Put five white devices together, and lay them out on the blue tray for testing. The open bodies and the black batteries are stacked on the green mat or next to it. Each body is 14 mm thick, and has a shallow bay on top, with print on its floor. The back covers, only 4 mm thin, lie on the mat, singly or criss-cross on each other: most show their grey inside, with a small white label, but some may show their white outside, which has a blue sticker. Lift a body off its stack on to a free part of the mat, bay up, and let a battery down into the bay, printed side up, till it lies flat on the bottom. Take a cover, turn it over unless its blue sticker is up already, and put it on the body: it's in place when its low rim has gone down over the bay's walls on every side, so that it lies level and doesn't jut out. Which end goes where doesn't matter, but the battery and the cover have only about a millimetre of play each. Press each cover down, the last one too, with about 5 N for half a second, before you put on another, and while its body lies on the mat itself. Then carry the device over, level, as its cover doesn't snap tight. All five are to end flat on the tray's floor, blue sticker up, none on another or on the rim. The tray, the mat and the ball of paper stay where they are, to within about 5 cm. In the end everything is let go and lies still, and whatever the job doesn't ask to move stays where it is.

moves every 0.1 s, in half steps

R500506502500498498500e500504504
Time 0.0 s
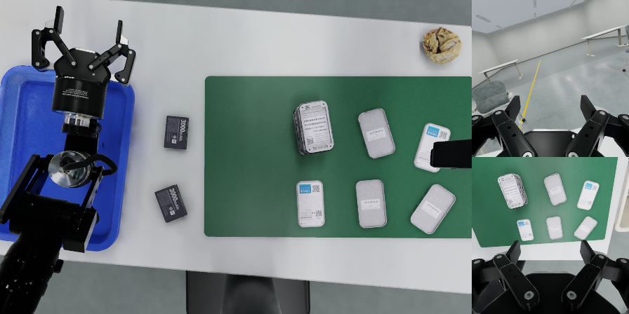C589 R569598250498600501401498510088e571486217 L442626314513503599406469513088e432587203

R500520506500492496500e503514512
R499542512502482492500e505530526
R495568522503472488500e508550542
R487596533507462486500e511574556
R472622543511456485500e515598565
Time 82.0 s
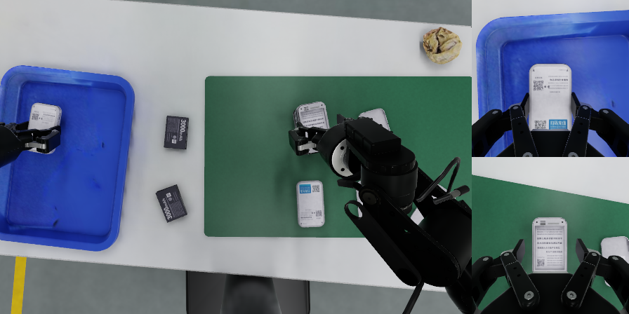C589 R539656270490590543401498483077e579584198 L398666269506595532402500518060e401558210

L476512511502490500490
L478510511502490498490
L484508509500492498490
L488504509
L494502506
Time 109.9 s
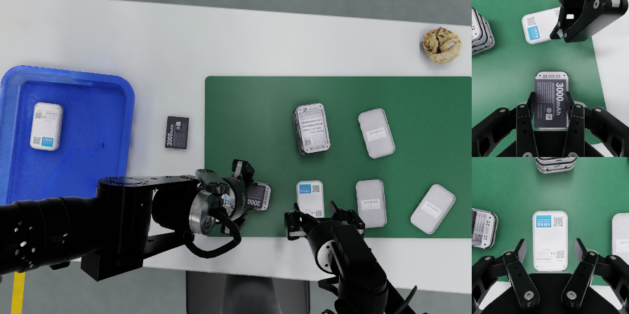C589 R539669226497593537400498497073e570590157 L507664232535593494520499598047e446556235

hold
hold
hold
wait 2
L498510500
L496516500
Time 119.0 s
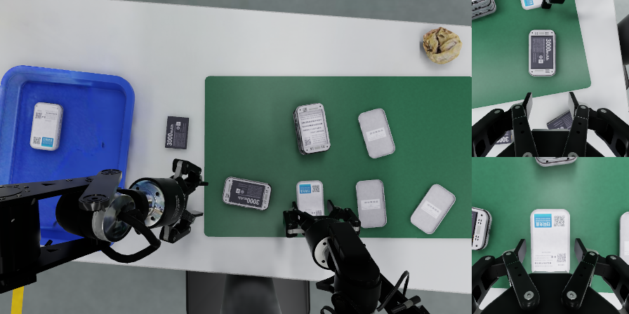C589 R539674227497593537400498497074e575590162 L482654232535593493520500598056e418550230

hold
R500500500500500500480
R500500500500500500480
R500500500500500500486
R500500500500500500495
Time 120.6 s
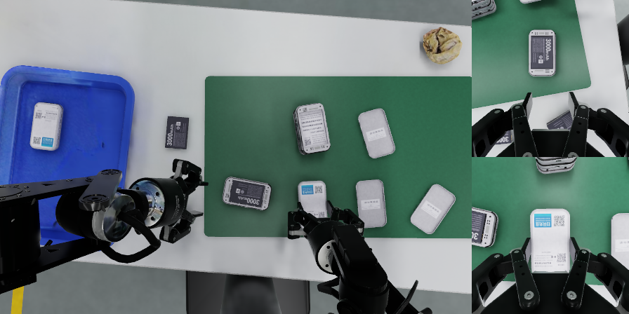C589 R539668226497593537400498497059e574590159 L482654232535593493520500598056e418550230

R500484500
R500490500
R498494500
R498494500
R498496500
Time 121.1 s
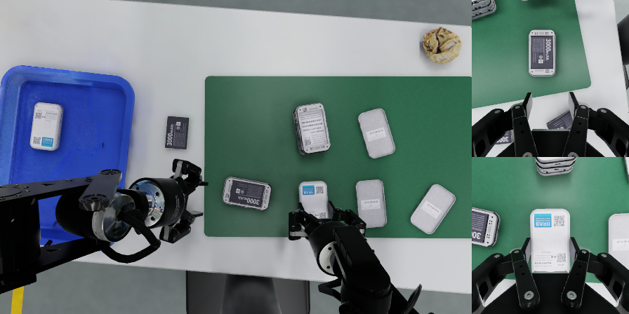C589 R539666226497593537400498497059e573590158 L482654232535593493520500598056e418550230

hold
hold
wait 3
L479494515500494500500
L455488530500486502500
L440484541500482502500
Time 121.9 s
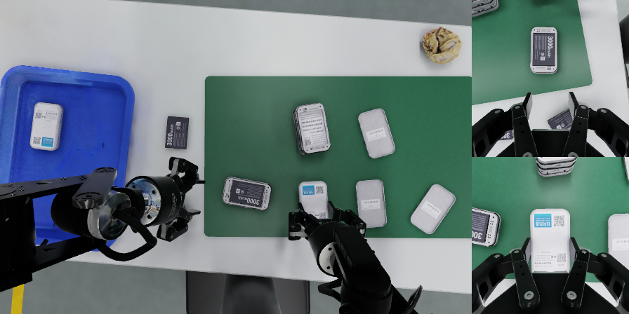C589 R539666227497593537400498497059e573590158 L480653233535594494518500598056e416549229

L436482543500480502500
L438484543500480502500
L451488532500484502500
L457488530500486502500
L461490526500488502500
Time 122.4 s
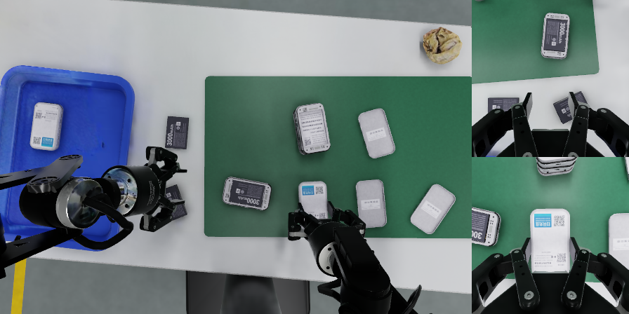C589 R539666226497593537400498497059e573590158 L473651238534594496511500599056e412546227

L465492524500488502500
L469492521500490500500
L473494519500490500500
L477494517500492500500
L479494517500492500500
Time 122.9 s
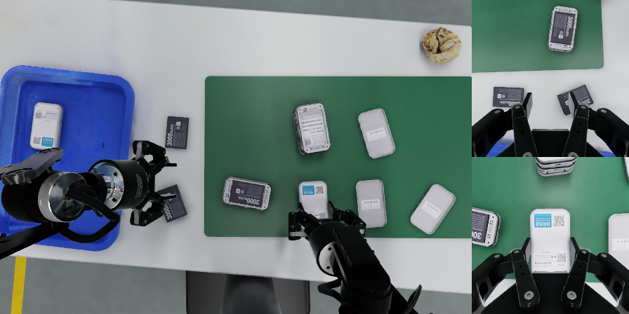C589 R539666226497593537400498497059e573590158 L468650241534594498506500600056e410544226

L479494517500494500500
L483496513
L488496511
L492498506
L494498504
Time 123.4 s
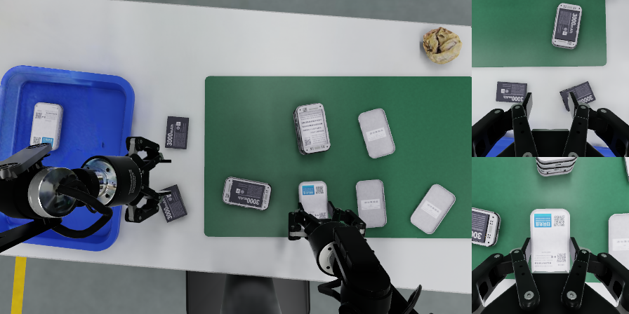C589 R539666226497593537400498497059e573590158 L466650243534594499503500600056e409543225

L496500502
hold
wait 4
R488498507500496502500e504500506
R457492520504484508500e507504522
R410482538511468516500e510506548
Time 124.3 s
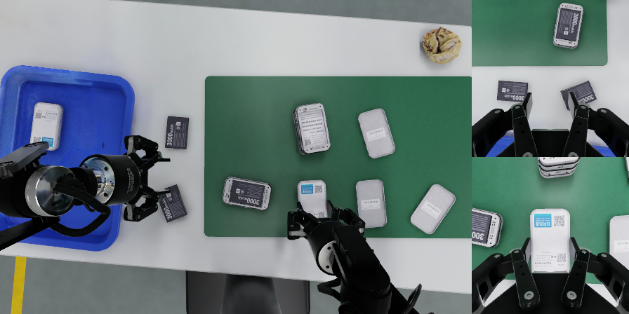C589 R537666228496593537400497495059e573590160 L466649243534594499503500600056e408543225

R358470550515448523500e514508577
R312458555519428529500e517506609
R282448548521408531500e518500639
R273446528521392527500e518490665
R286452504519380521500e516474683
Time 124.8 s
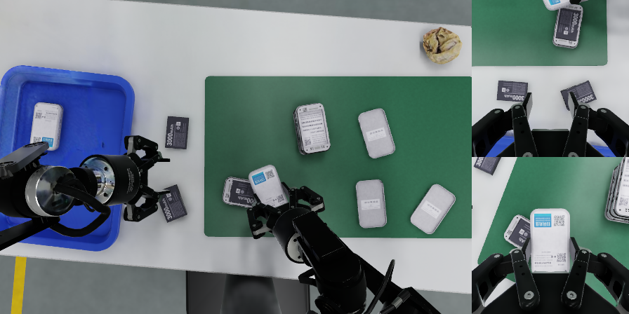C589 R511660235469587539409486460059e575590174 L465649243534594499503500600056e408543225

R321466480516372509500e513456696
R372486464512370497500e509438698
R432506459509376484500e505422692
R490524466507384472500e500408680
R539534482506398464500e497400662
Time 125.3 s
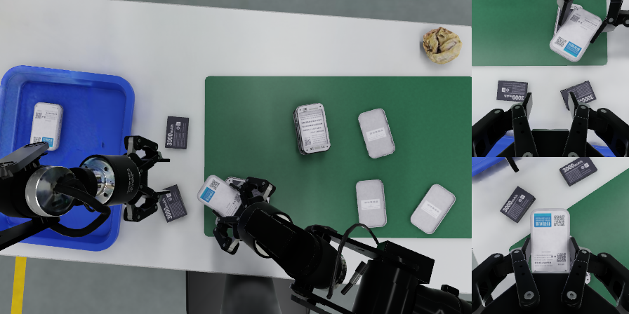C589 R493657230450584519449489415059e576583200 L465649243534594499503500600056e408543225

R572536501504414460500e494400640
R587532514504432460500e493408614
R581524520502450466500e494426584
R563516521503468476500e495446558
R545510518503480484500
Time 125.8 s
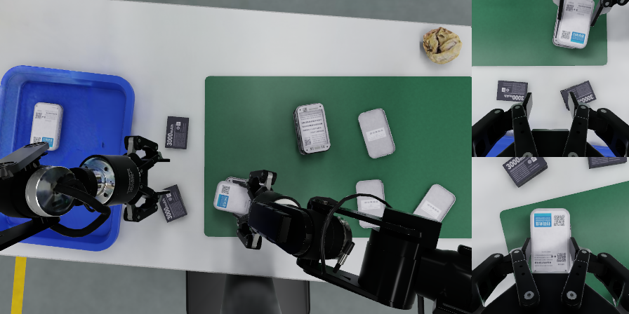C589 R501661230460591506477496403059e576573215 L465649243534594499503500600056e408543225

R531506515502488490500
R521504511502492494500
R512502509502496496500
R508500508
R506500508
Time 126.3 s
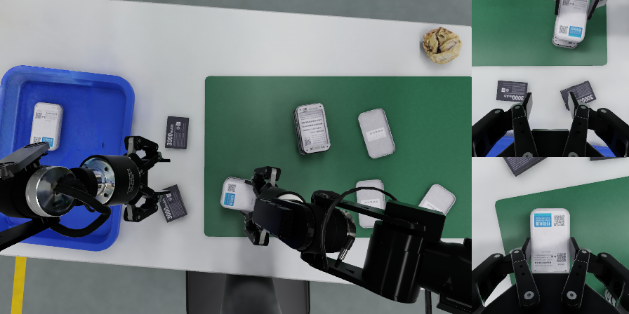C589 R504661231463593505481498402059e576570218 L466650243534594499503500600056e408543225

R502500504
hold
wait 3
R498512500
R498524498
R498532498
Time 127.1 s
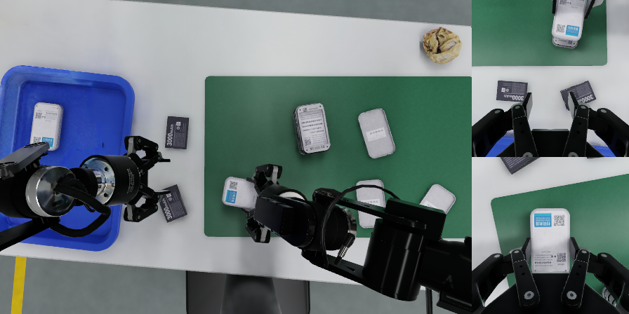C589 R505662233463593506481498402059e575570218 L466650243534594499503500600056e408543225

R498540496e476504503
R498546494e472504505
R498548494
R498536500
R498524500
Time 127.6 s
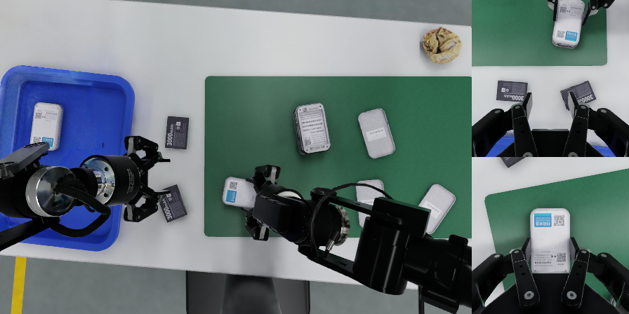C589 R505668232463593505480498402059e572571218 L466650243534594499503500600056e408543225

R498518500
R498514498
R498510498
R498508498
R498506496
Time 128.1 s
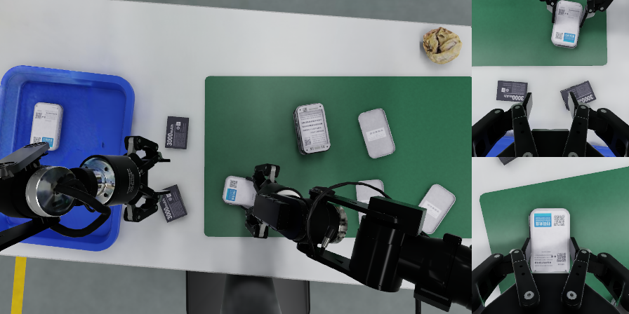C589 R505670233463593506480499402059e571571218 L466650243534594499503500600056e408543225

R498504496
R498502494
R500502496
R500500496
hold
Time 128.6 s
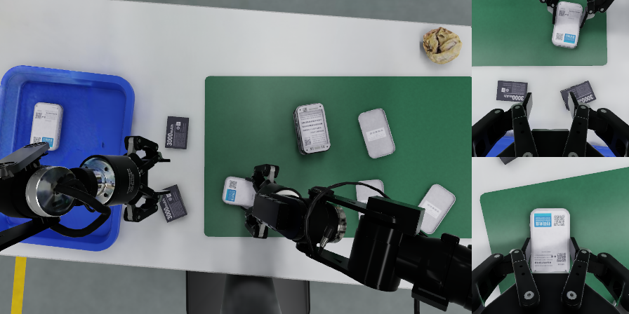C589 R505670232463593505481498402059e571572218 L466650243534594499503500600056e408543225

R500500498500500500514
R500500498500500500513
R500500500500500500509
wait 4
R502504500
R502508498
R502514500
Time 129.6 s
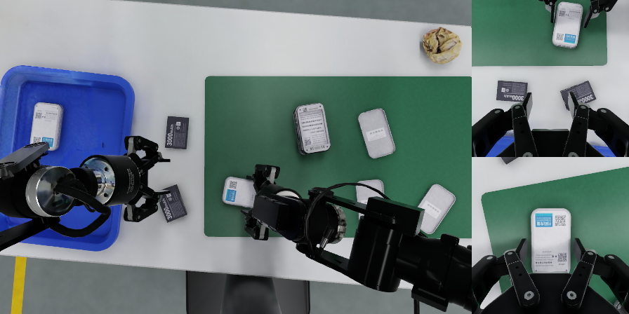C589 R505671232463593505481498402071e570572218 L466650243534594499503500600056e408543225

R500522502
R498520502e482500503
R498516500e484498503
R500512500
R500506504
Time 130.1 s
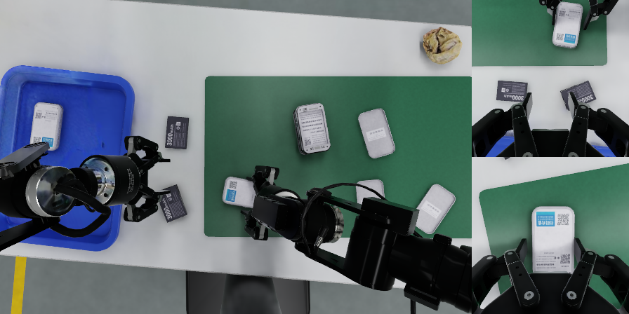C589 R505673231463593505481497402071e569572217 L466650243534594499503500600056e408543225

R500502508
R498500506
R498500506
R498498504500500500483
R500498504500500500483
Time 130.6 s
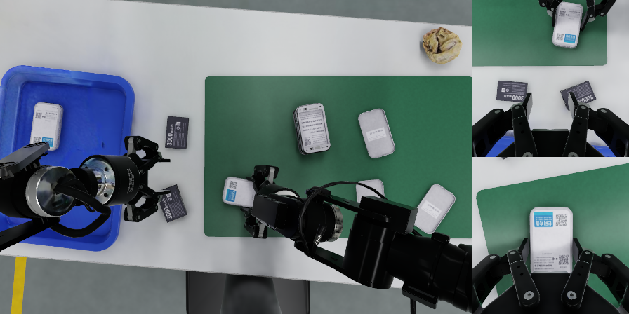C589 R504673232463593505481498402063e568572218 L466650243534594499503500600056e408543225

R500498502500500500489
R500500500500500500495
R500500498500500500495
R500500498500500500495
R500500498500500500514
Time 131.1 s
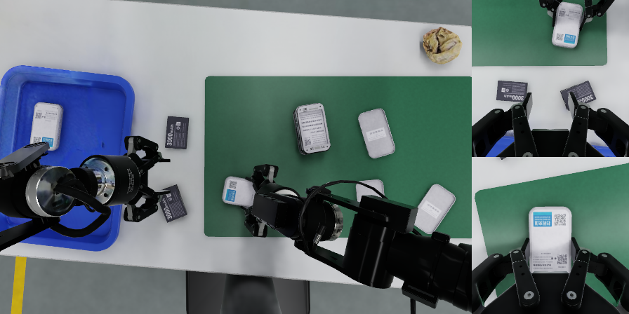C589 R504673232463593505481498402061e568572218 L466650243534594499503500600056e408543225

R500500498500500500508
hold
hold
R502502496
hold
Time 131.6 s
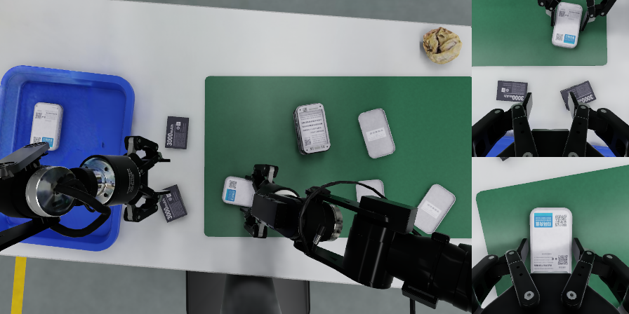C589 R504673232463593505481498402068e568572218 L466650243534594499503500600056e408543225

R502498498
R502494500
R494484504
R488474509
R482466511
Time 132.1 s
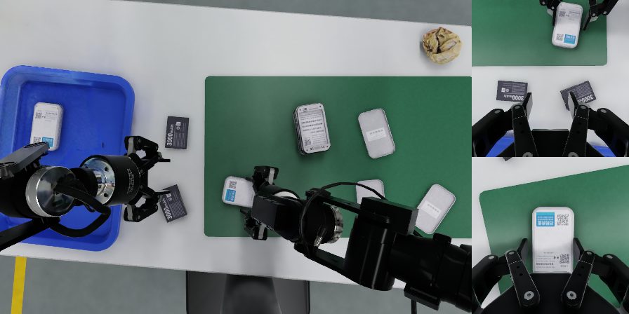C589 R504672231463593505481498402068e569572218 L466650243534594499503500600056e408543225

R481464515
R485470513
R488478511
R492486510500500500470
R494490508500500500470
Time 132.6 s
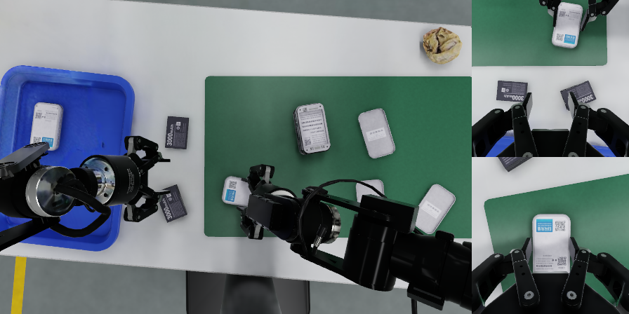C589 R502669232463593505481498402051e569570219 L466650243534594499503500600056e408543225

R496492508500500500480
R496494506
R496496502
R498498500
hold
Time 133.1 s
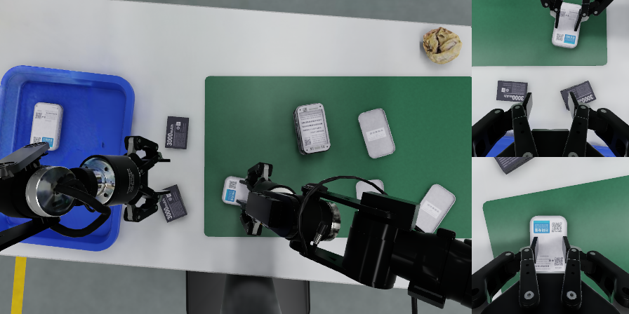C589 R502668233463593505481498402039e568570220 L466650243534594499503500600056e408543225

R500504498
R502506496
R504506496
R506508496
R508510494
R510512494
R510512492
R512512491
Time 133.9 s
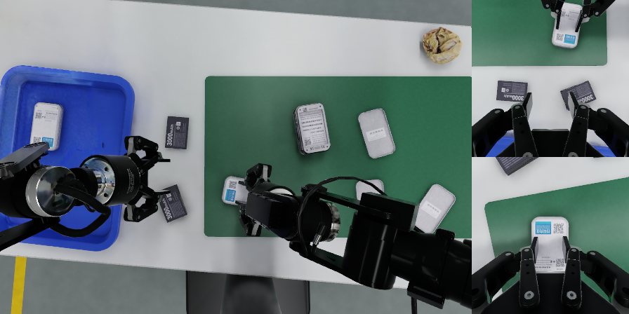C589 R502668233463593505481497402039e568570220 L466650243534594499503500600056e408543225

R512512493
R510510496
R508510496
R508508496
R508508496
R508508498
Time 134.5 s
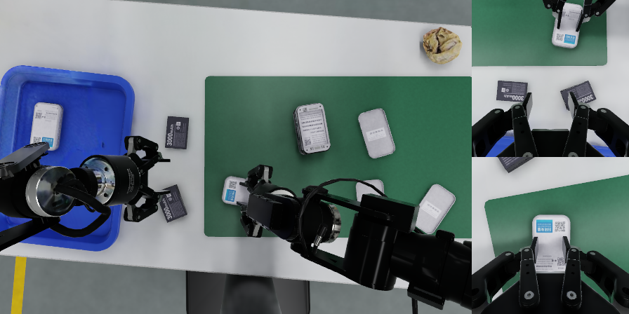C589 R502669232463593505481497402039e569570219 L466650243534594499503500600056e408543225

R506506498
R506504500
R506504500
R504504500
R504502500
R504502500
R504502500
R504502500
R504502500
R504502500
R504502500
R504502500
R504502500
R504502500
R504502500
R504502500
R502500502
R500496504
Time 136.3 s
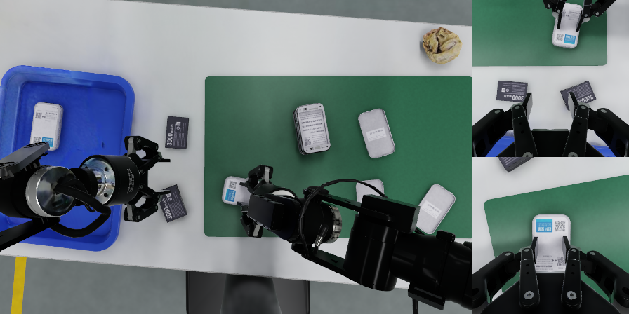C589 R502669232462593505481498402039e569570219 L466650243534594499503500600056e408543225

R500496504500500498538
R500496504500500498538
R498496504500500500528
R496494502500500500509
R496494502
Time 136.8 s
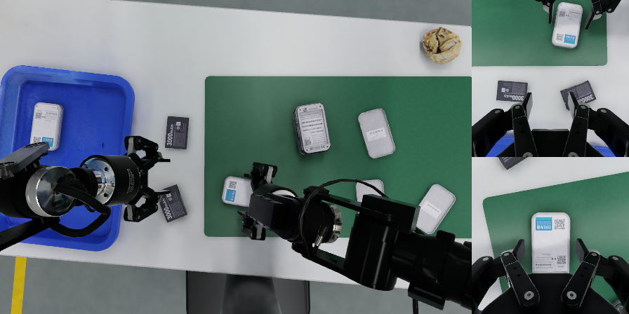C589 R503669232463593505481498402077e569570219 L466650243534594499503500600056e408543225

R496494502
R494494502
R496496502
R496496502
R498494500
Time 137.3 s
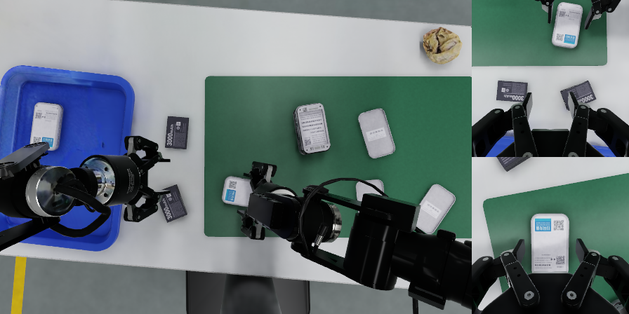C589 R503669233463593505481498402077e569570219 L466650243534594499503500600056e408543225

R498488500
R500482500
R502484500
R504486500
R504490500
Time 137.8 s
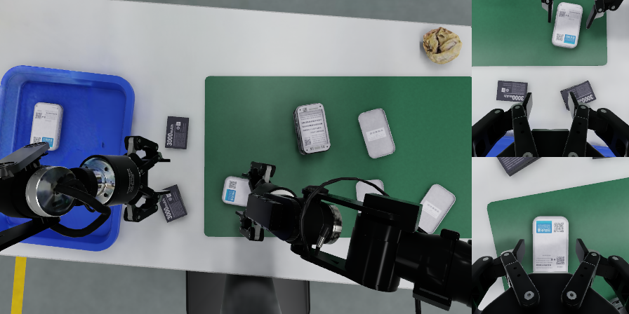C589 R502666233463593505481498402077e569569220 L466650243534594499503500600056e408543225

R504494500
R504498500
R506500500
R506502500
R504502500
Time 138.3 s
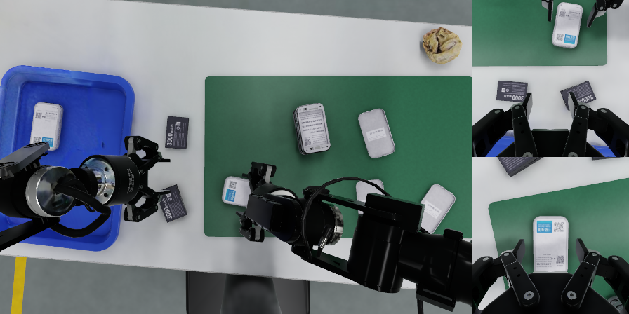C589 R502665233463593505481498402077e570569220 L466650243534594499503500600056e408543225

R504502500
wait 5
R496500504500504502500e500504498
R489494517502512506500e504508492
R482484539504528510500e509516486
R477474567507546516500e515524475
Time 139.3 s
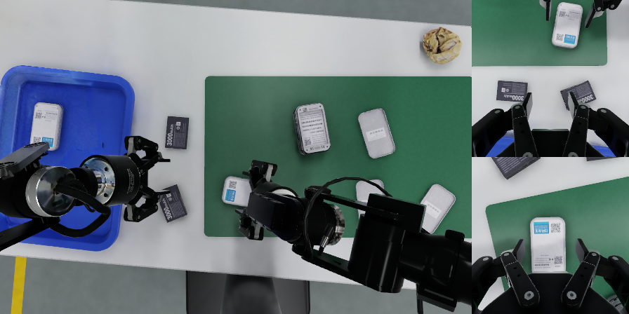C589 R501665234462592508477498403077e571570219 L466650243534594499503500600056e408543225

R484464595507564520500e521532467
R503460620509582520500e524538457
R532458639507598520500e528544449
R569462649507610516500e531546441
R611470649503616512500e533546434
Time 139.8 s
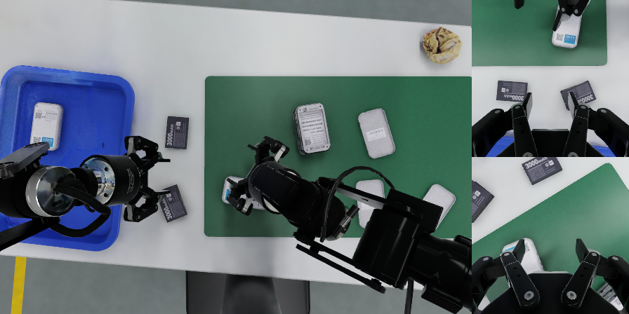C589 R501660251460588527441498419077e574575214 L466650243534594499503500600056e408543225

R648480637500620506500e533546432
R680492618496618502500e531542431
R696502593492612498500e529538433
R697510565490602494500e525532439
R680512542490586494500e522526447
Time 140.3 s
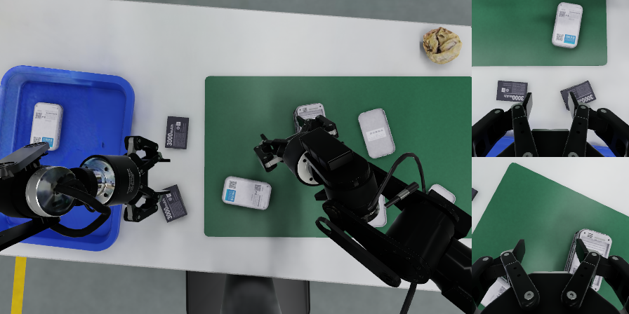C589 R523658267478587544408497461077e578580205 L466650243534594499503500600056e408543225

R647512523490566494500e516520457
R605510511492546494500e511514469
R568506505494530496500
R542504500496518498500
R526504499498512498500
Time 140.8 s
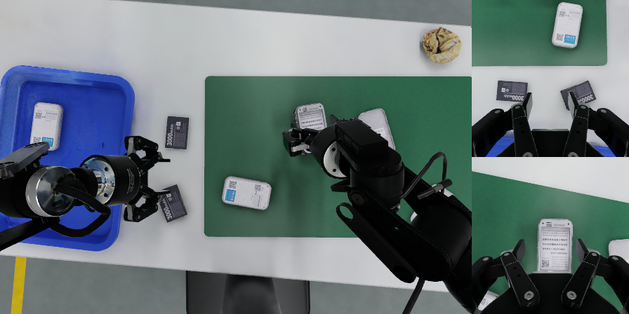C589 R537659270490589544402498482077e580582201 L466650243534594499503500600056e408543225

R518502499498508500500
R510502500
R506500500
hold
hold
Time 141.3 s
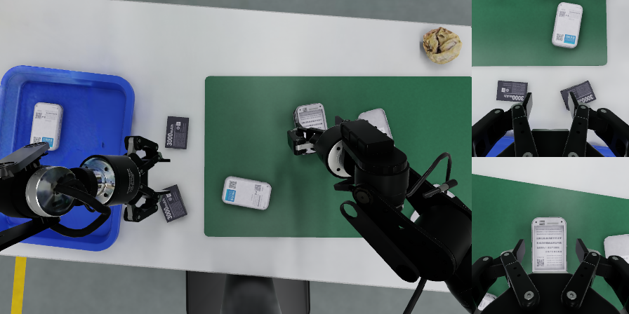C589 R539659270492590544401498486077e580583200 L466650243534594499503500600056e408543225

hold
R494500500
R494500500
R494500500
R496500500
R496500500
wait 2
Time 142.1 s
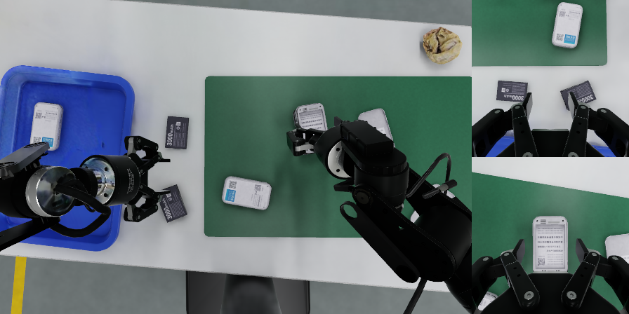C589 R538660269491590543401497485077e580583200 L466650243534594499503500600056e408543225

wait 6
L528506493500502500500
L557514485500506500500
L583522478500510500500
L603526473500512500500
L613530471500514500521
L619532469500514500521
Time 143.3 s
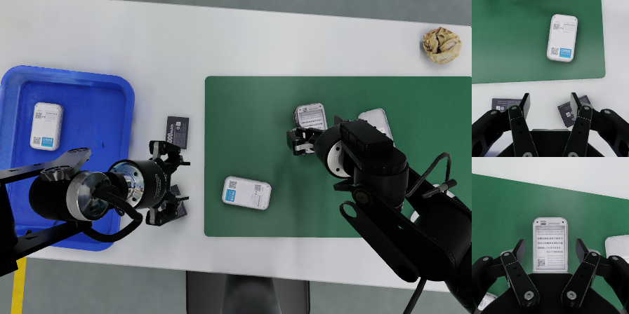C589 R538659270491589544401498485077e580583200 L476652240533594498508500600068e415548229

L623536466500514500514
L625538466500514500500
L599530473500512500500
L593530474500510500500
L585530476500510500500
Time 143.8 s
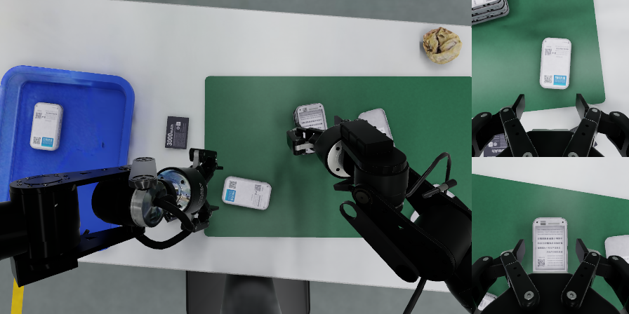C589 R538659270491589544401498485077e580583200 L491657236533594495514500599076e426555232

L579528478500508500500e575530511
L563524481500506500500e562520509
L553524484500506500500
L543526486
L538524490
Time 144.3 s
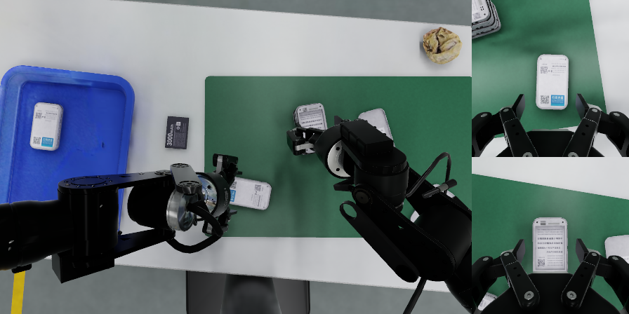C589 R538659270491589544401498485077e580583200 L499661234533594494517500599076e434558233

L532522493502504500500
L528522491
L524520491
L522520491500504500500
L522518493
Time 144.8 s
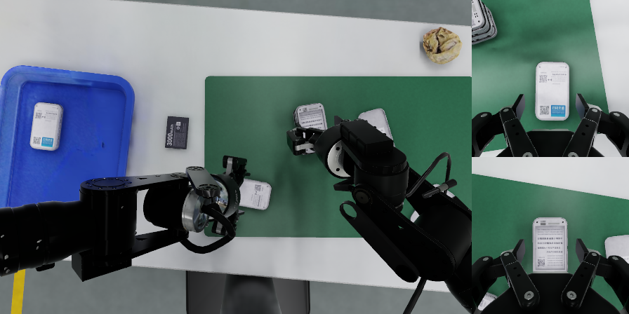C589 R538659270491589544401498485077e580583200 L503663233533594495518499598076e438560232

L518516493
L514512493
L510508494
L506506496
L504504496
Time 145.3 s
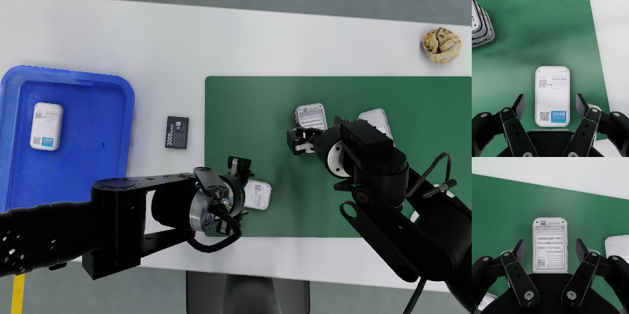C589 R538659270491589544401498485077e580583200 L505665233533594494519499598076e441562232

L502502496
hold
hold
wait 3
L498510500
L498520500
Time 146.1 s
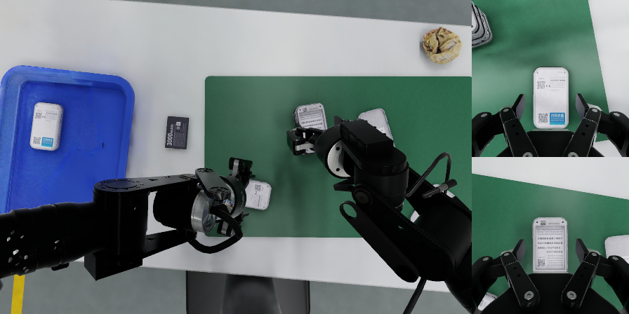C589 R538659270491589544401498485077e580583200 L505665232533594494520500598076e441562232

L498532500
L498542498
L500542500
L500542502
L502532502
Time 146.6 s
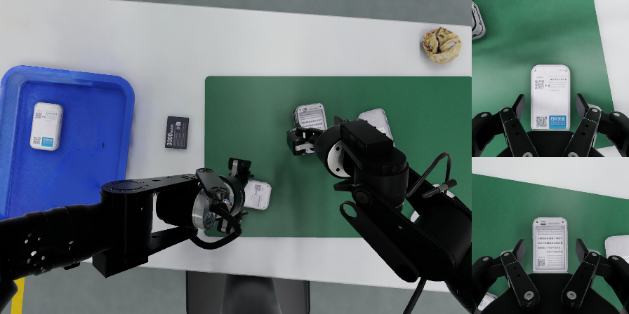C589 R538659270491589544401498485077e580583200 L505670232533594494520500598076e443565230

L502524502e505522486
L502514502e501516488
L502508502
L502504504
L502502502
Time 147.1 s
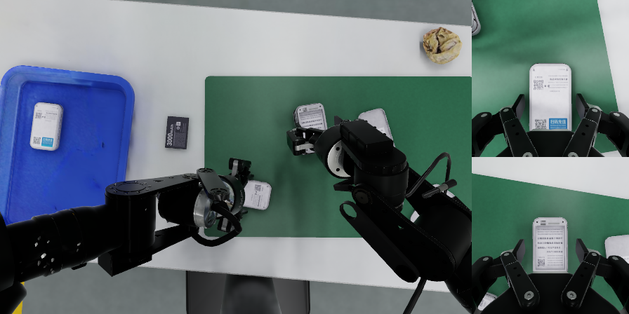C589 R538659270491589544401498485077e580583200 L505673232533594494520500598076e443568229

hold
hold
hold
hold
L500500500500500500474
